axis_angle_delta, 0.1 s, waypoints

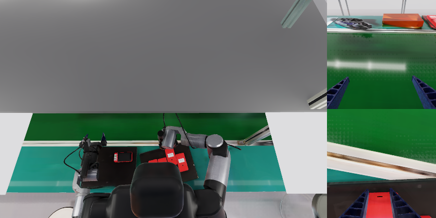R 352 -92 23, 10 2 -99, 19 -98 0, 34. L 436 399 118, 96 4 -26, 4 -100 0, 103. Camera 58 -42 1281, 43 -2 -90, -4 -100 0

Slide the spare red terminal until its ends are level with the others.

right position: -2.9 -0.6 -0.1; rotation: -0.45 0.54 0.71 0.6; gripper: 3.2
left position: 0.0 0.0 0.0; rotation: 1.00 0.08 -0.04 0.1
